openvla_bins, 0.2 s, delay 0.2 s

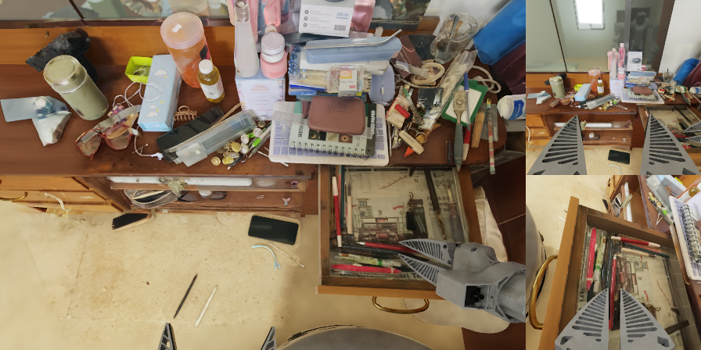R 297 154 672, -36 -9 93, 6 -100 -8, 17. L -53 198 406, 5 -72 69, 100 1 -7, 119. Camera 717, -5 -38 -92

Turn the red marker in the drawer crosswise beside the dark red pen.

126 123 123 126 126 144 38 128 128 128 128 128 128 253
